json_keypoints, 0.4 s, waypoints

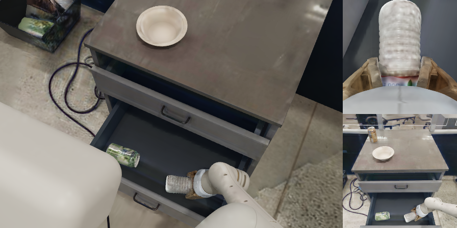R 450 -139 -459, -2 47 -88, 94 32 15, 67. Camera 43 -254 917, 42 19 -89, 42 -91 0
{"arm": {"points": [452.6, -195.4, -353.2, 409.1, -152.6, -465.3, 490.6, -124.6, -452.4]}}

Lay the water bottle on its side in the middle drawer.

{"arm": {"points": [449.5, -192.6, -366.7, 407.7, -148.0, -477.5, 482.8, -122.1, -466.4]}}
